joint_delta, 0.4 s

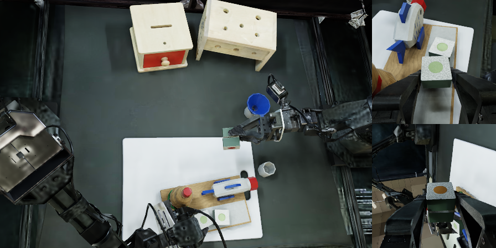R joints 8 -5 58 12 -38 80, -35 -48 154, -1 96 -29, 5 -29 -96, 36. L joints -47 28 20 -92 -57 47, -225 24 55, 29 -84 -45, -94 -33 1, 36. Camera -252 200 863, 32 -18 -93, -6 -98 17

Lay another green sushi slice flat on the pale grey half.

R500500500500500500489 L498505500503498498489
